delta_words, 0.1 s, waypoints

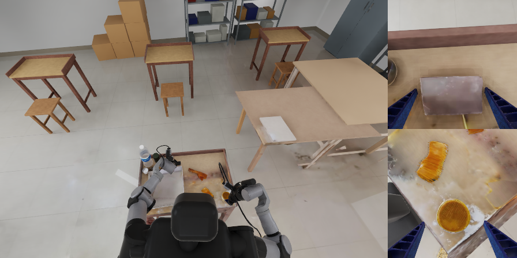R 227 1213 373, -39 88 25, 54 0 84, 87. L -204 1277 651, -3 84 54, 100 0 5, 101. Camera 1303, -1 78 62, 100 1 0

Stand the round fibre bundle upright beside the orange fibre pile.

R left 6 down 31 away 4 cw 1 close 1 L right 0 open 2
